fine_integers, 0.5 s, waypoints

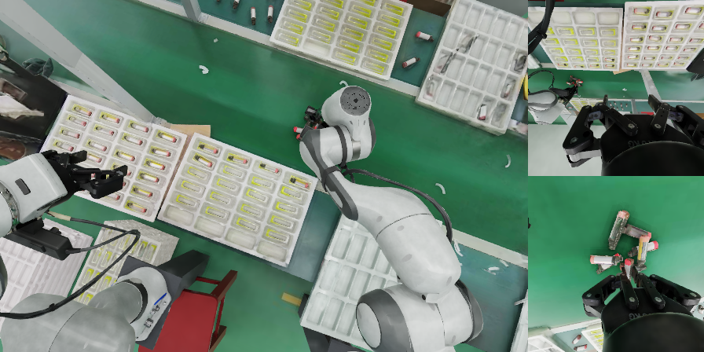R 733 17 30, 17 12 -98, 10 99 13, 18. L 350 417 398, 48 -1 -88, -1 100 -2, 88. Camera 367 76 930, 13 6 -99, 36 -93 -1
73284,1670,2992,1665,29633,1886,1820,35024,41659,39821,-232,26429,-155,8760

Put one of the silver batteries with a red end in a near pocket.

71516,1097,7034,1074,29656,1899,0,35025,41658,39821,-232,26429,-155,8760
